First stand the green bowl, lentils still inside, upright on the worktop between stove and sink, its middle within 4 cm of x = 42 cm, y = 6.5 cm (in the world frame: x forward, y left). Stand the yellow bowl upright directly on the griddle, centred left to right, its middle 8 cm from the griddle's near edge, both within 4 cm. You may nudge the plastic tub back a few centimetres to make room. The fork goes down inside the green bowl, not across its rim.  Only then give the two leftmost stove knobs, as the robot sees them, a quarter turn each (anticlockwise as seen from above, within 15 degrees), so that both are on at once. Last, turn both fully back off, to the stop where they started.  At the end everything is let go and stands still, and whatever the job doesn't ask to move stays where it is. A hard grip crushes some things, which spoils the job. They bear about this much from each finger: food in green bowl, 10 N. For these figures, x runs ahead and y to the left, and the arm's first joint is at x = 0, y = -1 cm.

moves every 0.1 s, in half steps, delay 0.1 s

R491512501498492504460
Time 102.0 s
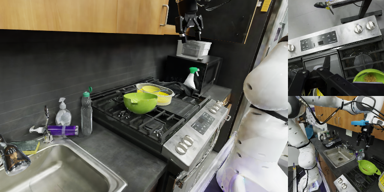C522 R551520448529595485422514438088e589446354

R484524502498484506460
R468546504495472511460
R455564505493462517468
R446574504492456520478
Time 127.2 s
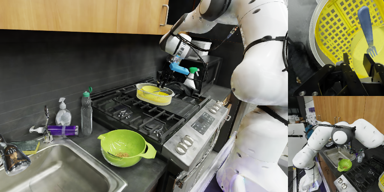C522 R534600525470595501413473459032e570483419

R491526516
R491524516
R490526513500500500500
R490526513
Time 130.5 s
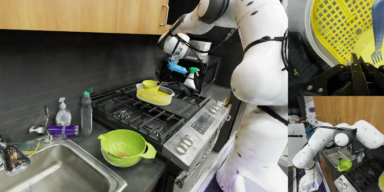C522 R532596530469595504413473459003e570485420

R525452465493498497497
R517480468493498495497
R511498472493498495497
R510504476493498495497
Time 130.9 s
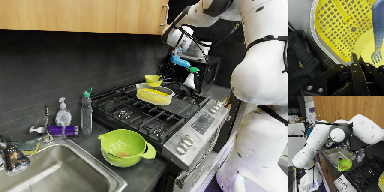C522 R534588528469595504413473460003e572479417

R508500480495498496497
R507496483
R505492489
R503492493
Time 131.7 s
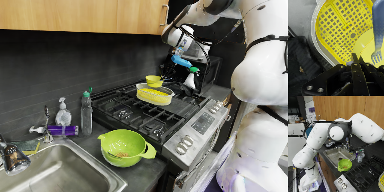C522 R535587525471596501412474460003e571478416

R499504502
R498502504
R498502504
R498502504
R498502504
R498502504
R498502504
R498502504
R498502504
R498502504
R498502504
R498502504
R518502494
R537502485
R564502470
R584498459
R589492452
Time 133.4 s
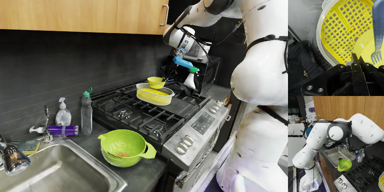C522 R542590523472596500412474460003e573477415

R589486446502498505497
R587484443
R581484440502498505497
R579486440504500506497
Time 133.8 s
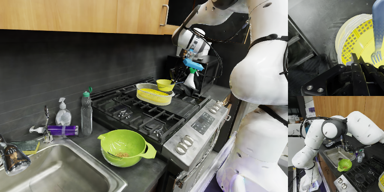C522 R556590517472596499412474460003e578472412

R578486442504500506497
R576486443503500508497
R578488443503500508497
R577490445503500508497
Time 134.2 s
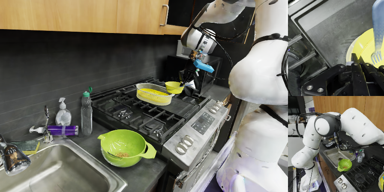C522 R569590510472596498412474460003e582468408

R574492446504500506497
R561516452506500507497
R550538458506500507497
R535546469506500507497
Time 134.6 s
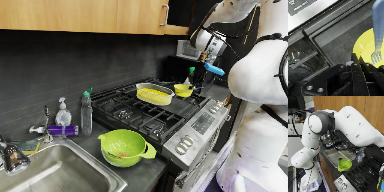C522 R581592504471596497412473461003e585466406

R519560480506500507497
R507566494507500505497
R498566504507500505497
R495562507505500504497
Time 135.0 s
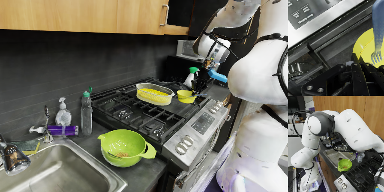C522 R584601500471596497412472461003e587467407

R492552510505500504497
R493538512507500505497
R487526521507500505497
R484518524507500505497
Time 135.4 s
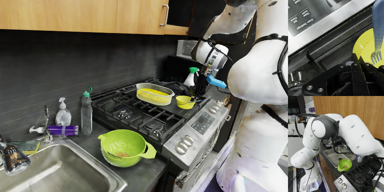C522 R584608499471596497412472460003e587470410

R480512526507500505497
R482510527507502505497
R483512525507502505497
R483514525507502505497
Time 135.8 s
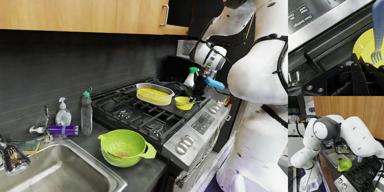C522 R582609500471596497413472460003e586472412

R483516525507502505497
R484514522505502504497
R487510521505502504497
R490506518505502504497
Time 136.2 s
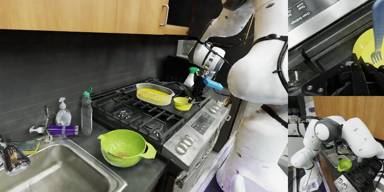C522 R581611501471596497413472459003e586473413

R493504517505504504497
R494504515505504504497
R494504515505504504497
R495504513505502504497
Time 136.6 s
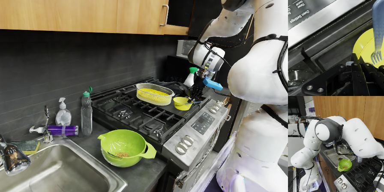C522 R580611502471596498413472460003e586473413

R496504509
R498502506
hold
hold
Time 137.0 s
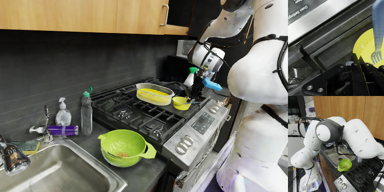C522 R579612504469595500413472460003e586474414

hold
hold
hold
hold
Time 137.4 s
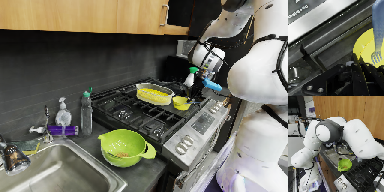C522 R580612504469595500413472460003e586474414

hold
R501498498500500500534
R501498498500500500534
R501498498500500500532
R501498498500500500523
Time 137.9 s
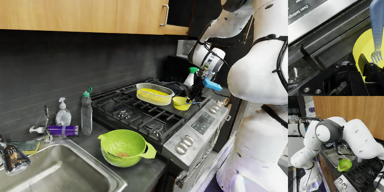C522 R580612504469595500413472460023e586474414

R507474499500500500514
R516448498500500500505
R522422488500488494500
R527402472502478490500
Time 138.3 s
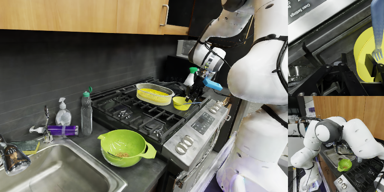C522 R581609505469595502413473459038e586472412

R524406453501464483500
R518418436501458477500
R512442423500454474500
R507460414501452472500
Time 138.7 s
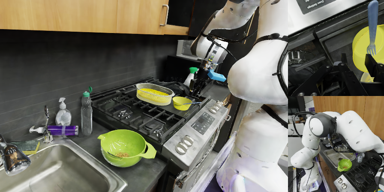C522 R584598503477597501420482443038e586466406

R508476417503454473500
R514484426504458476500
R515488437505464478500
R516490446503470482500
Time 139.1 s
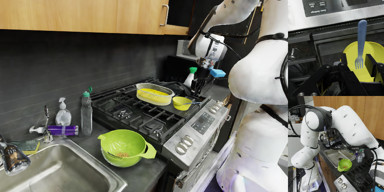C522 R583596495487599499432490427038e584462400

R517490453504476484500
R515490459504478484500
R516490461504480484500
R513490462504480484500
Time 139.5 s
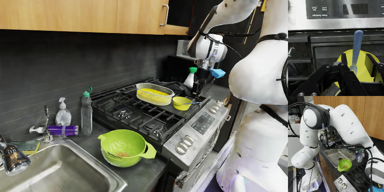C522 R584597491492600499439495421038e583460398

R512490466503484488500
R511488472502488490500
R512486477501494492500
R512486481500496494500
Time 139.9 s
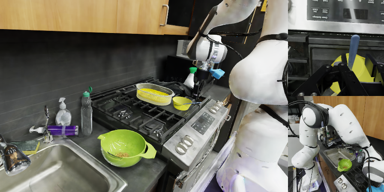C522 R584597489496600500445498417038e583459396

R511486483502496494500
R511488485502498494500
R511488485500498494500
R508488486
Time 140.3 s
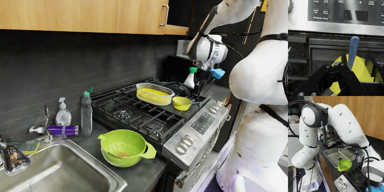C522 R585597488497600501446499416038e583458395

R504490491
R500494494
hold
hold
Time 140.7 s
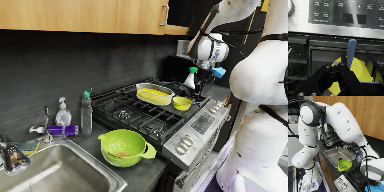C522 R586595486499600501446500416038e582457393

hold
R501502503
R501502503
R501502503
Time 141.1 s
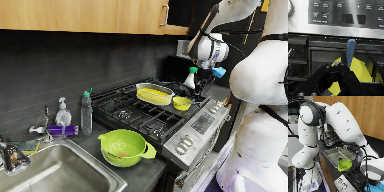C522 R586595486499600501446500416038e582457393

R501502503
R501502503
R501502503
R501502503
R501502503
R501502503
R501502503
R501502503
R501502503
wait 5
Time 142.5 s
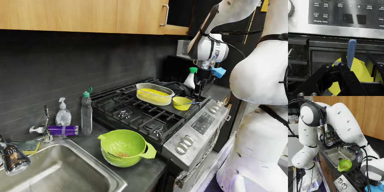C522 R586596487499600500446500416038e582458394

R500520500
R502534501500498500500
R501544503
R501546507504496502500
R500542511506496502500
R499534513506496502500
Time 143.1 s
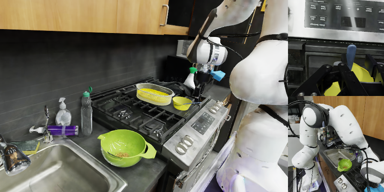C522 R586601485500600498446498416038e582459397

R495528513506496502500
R492524514507496503500
R492522514507496505500
R493522512507496505500
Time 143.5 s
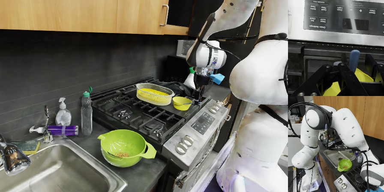C522 R587605485500600498447498415038e582461400

R493518512507498505500
R491514511507498505500
R489508511507498505500
R489504511507498505500
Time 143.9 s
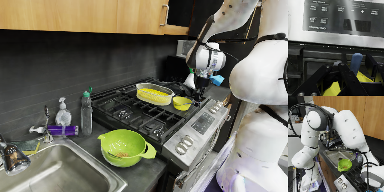C522 R588607485500600497448498415038e582462401

R489502511508498506500
R489502511508500506500
R491504507507500505500
R494504500
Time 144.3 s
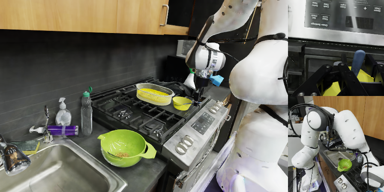C522 R587607487499600500448499415038e582463401

R497504497
R498502495
R500498496
hold
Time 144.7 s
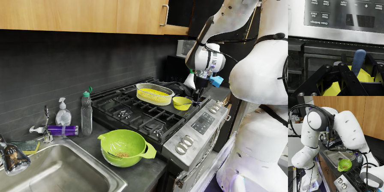C522 R586608487498600501448500414038e582463402

R499496497
R499496497
R499496497
R498496499
R500496500
R500496500
R500496500
R500496500
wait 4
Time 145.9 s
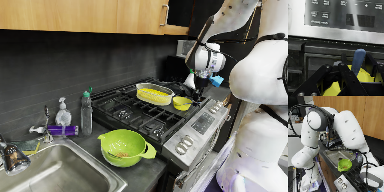C522 R586607487498600501448500414038e582463401

hold
R499500497498500499463
R501500498498500499463
R501500498498500499466
R501498498498500499475
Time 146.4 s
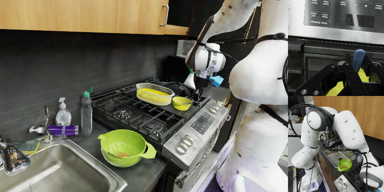C522 R586607487498600501448500414020e582462401

R501498498498500499484
R501498498498500499485
R504482495498500499485
R507464494
R510438487
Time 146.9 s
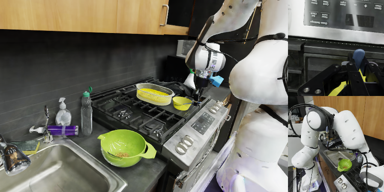C522 R586607487498600501448500414015e582462401

R514418482
R509406469
R501402457
R498428462
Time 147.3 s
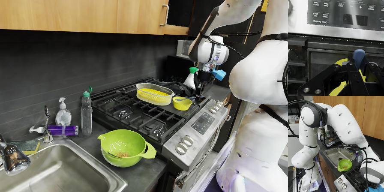C522 R586594485497600501448499414015e583457393

R499458471
R503484482
R508502490
R510506496
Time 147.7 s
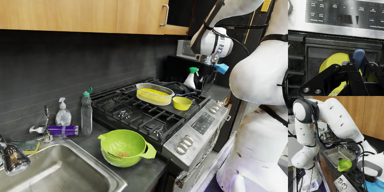C522 R585588482496600501449499414015e584453386

R511506500
R508504501
R503502503
R501502503
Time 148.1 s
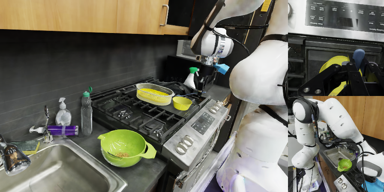C522 R586589481498600501448500414015e584453386

R501502503
R501502503
R501502503
R501502503
R500502504
R500502504
R500500504
R500500504
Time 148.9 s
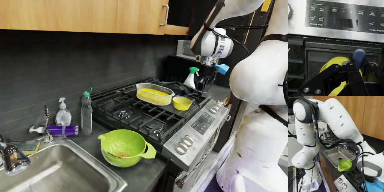C522 R586589481498600500448500415015e584454386

R500500504
hold
hold
hold
hold
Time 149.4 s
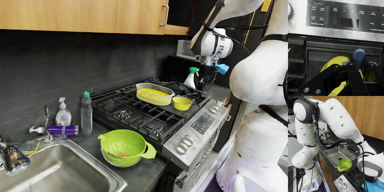C522 R586589482498600501448500415015e583454387

hold
R486500486
R475500472
R455502451
R440500432
R429496421501502498490
R427492416
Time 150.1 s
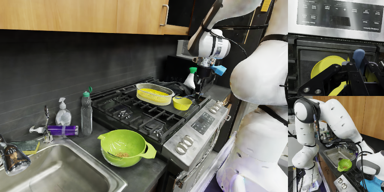C522 R581591477499600498448497414015e582453385

R428490414507502499490
R429490414507502499490
R450490434509502499490
R450490434508502501490
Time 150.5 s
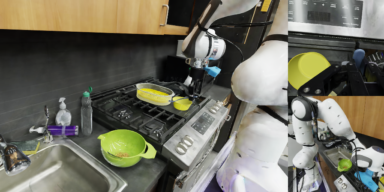C522 R569592465501600496448497415015e581451378

R448490433508502501490
R440492425506502500490
R450492438507502499490
R448492437509502499490
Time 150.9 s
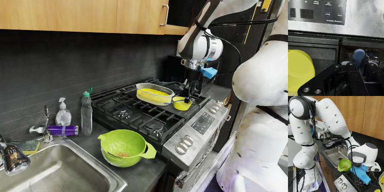C522 R561592456501600495447497415015e581449373

R447492435508502501490
R439492427508502501490
R454492440508502501490
R450492438508502501490
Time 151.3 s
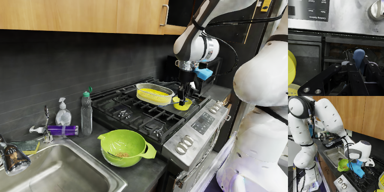C522 R552592447502600495447497415015e580448369

R449492435508502501490
R441494428508502501490
R453494441508502501490
R452494439508502501490
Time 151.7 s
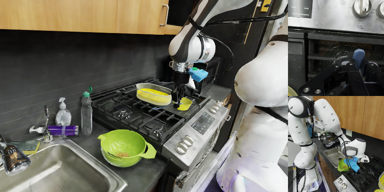C522 R545593440503600495447498415015e579447365

R448494437507504503490
R442494431506504502490
R453494441507504503490
R450494438505504504490
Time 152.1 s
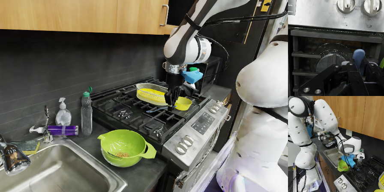C522 R536593430505600496447499415015e579447361

R447494435505504504490
R439496427505504504490
R451496441505504504490
R450496438504504506490
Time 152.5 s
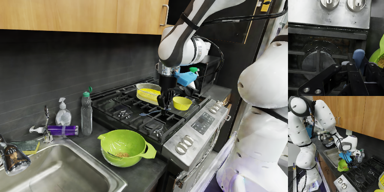C522 R528593422506600496447500415015e578447359

R449496435504506506490
R443496429504506506490
R453496441505506504490
R452498439505504504490
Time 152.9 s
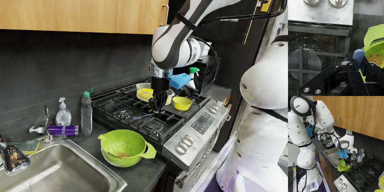C522 R521594414506600496447500415015e577447358

R450502438503506503490
R442506431502506505490
R454508444502506505490
R452524448500504504490
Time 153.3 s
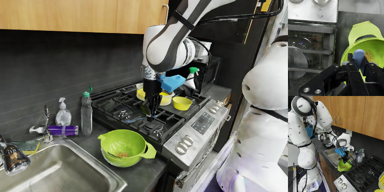C522 R513594404507600497446501416015e575447356

R452542450500506504490
R444556447500506504490
R450576453
R457590463
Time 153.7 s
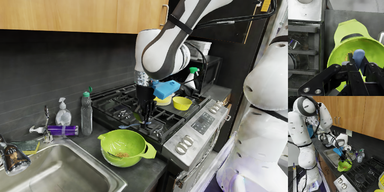C522 R508598398507600497445501417015e571448359

R466594473
R473576482
R479566489496502505490
R484556498
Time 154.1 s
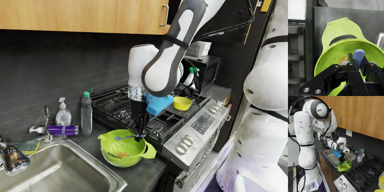C522 R504611393507600497445501417015e561452371

R487550501
R489544500
R488534497
R489526495
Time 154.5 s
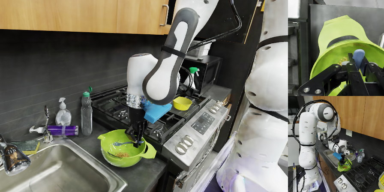C522 R504618394507600496445501417015e556456378

R489522495
R491520496
R493520497
R493520497
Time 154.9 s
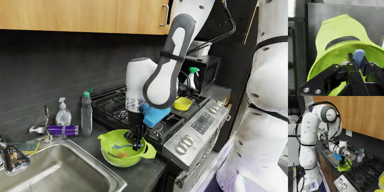C522 R503621394507600496445501417015e553458380

R493520497
R493514497
R493508497
R493504497
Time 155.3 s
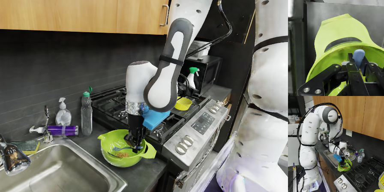C522 R503623394507600496445501417015e551459381

R493500497
R495500496
R500498496
R502500496
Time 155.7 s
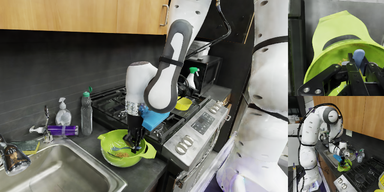C522 R502624394505600496444500417015e550460382

R503498497
R505498498
R503498499
hold
